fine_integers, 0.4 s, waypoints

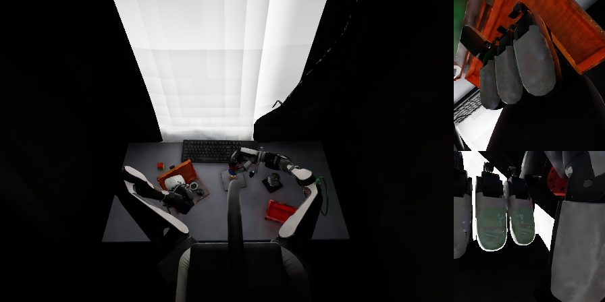R 417 -7 127, -66 72 19, -74 -67 -1, 21, tips 38 93 75, 40 49 82, 18 74 8, 34 71 -5, 48 69 -18. L 321 267 19, 23 -33 -92, 83 56 1, 17, tips 30 -90 87, 32 -50 93, 16 -73 20, 28 -76 2, 48 -71 -4. Camera -169 15 1170, 55 1 -83, 2 -100 0
41719,-704,12668,-15415,6663,18513,2143,3778,9331,7490,4014,4919,8243,1794,7385,823,3422,7140,-536,4784,6944,-1781,32075,26659,1856,12921,24403,-2589,1699,3021,-9028,8718,3247,-5021,9321,1586,-7279,2030,2797,-7602,222,4765,-7140,-386

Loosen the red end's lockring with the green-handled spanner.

41737,-700,12695,-15408,6661,18511,704,3825,9358,7466,4015,4914,8245,1795,7385,823,3422,7140,-536,4784,6944,-1781,31990,26721,1856,12856,24438,-2580,909,3032,-9055,8719,3247,-5013,9324,1585,-7278,2029,2797,-7602,222,4765,-7140,-386
